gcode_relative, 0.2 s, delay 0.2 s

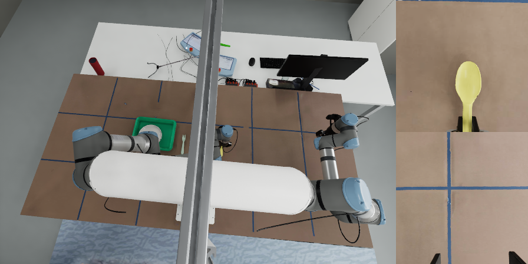R 482 -844 208, 4 -6 -100, 1 -100 6, 87. L 405 -151 48, 0 0 -100, 0 -100 0, 15. Camera -144 -1 1610, 39 2 -92, 9 -100 1

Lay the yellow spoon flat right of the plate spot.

T2 G91 G1 X-0.2 Y-0.5 Z-5.5 A0.0 B0.0 C0.0 S0.1
